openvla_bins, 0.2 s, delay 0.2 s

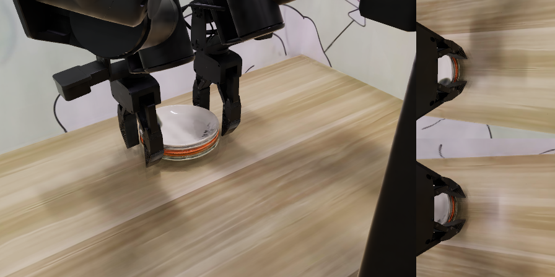R 15 -28 977, -3 84 55, 63 44 -64, 67. L -122 28 890, 2 81 58, -59 -46 67, 68. Camera 534, 0 -83 -55

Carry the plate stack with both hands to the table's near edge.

133 122 128 129 101 128 176 124 126 122 144 149 138 174
